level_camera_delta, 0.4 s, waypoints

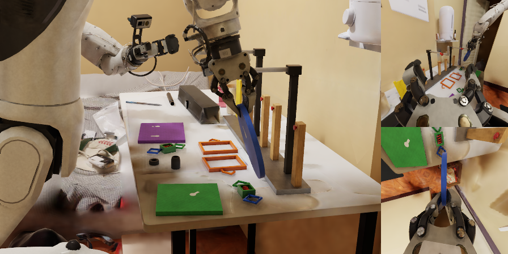R 100 232 856, 27 96 -7, 96 -27 8, 11. L -81 170 1424, 68 -35 -64, -69 -1 -72, 99. Camera 445, 0 29 96, 100 0 0

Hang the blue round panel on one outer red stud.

R579528552549488523489 L500500500500500500501
